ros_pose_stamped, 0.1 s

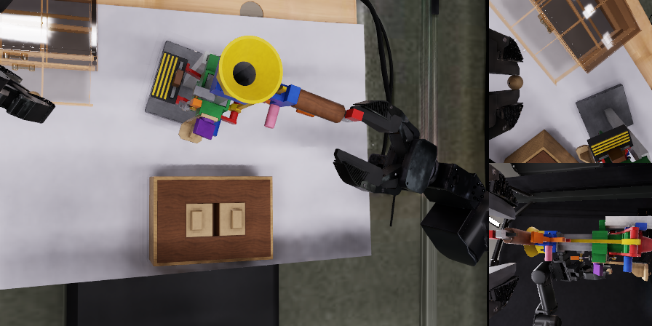R 358 -134 304, 34 92 20, -93 35 -5, 56. L 405 291 215, 1 -38 -93, -62 -73 29, 19. Camera 292 202 876, 4 -30 -95, -1 -95 30
right_pose: {position: {x: 0.3585, y: -0.1339, z: 0.3035}, orientation: {x: -0.376, y: 0.509, z: 0.426, w: 0.647}}
right_gripper: {position: 0.0555}
left_pose: {position: {x: 0.4048, y: 0.2911, z: 0.2154}, orientation: {x: 0.928, y: -0.320, z: 0.066, w: 0.180}}
left_gripper: {position: 0.0188}

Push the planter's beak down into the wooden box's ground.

right_pose: {position: {x: 0.3721, y: -0.1079, z: 0.2860}, orientation: {x: -0.377, y: 0.500, z: 0.434, w: 0.648}}
right_gripper: {position: 0.0564}
left_pose: {position: {x: 0.4047, y: 0.2908, z: 0.2156}, orientation: {x: 0.927, y: -0.321, z: 0.066, w: 0.180}}
left_gripper: {position: 0.0128}
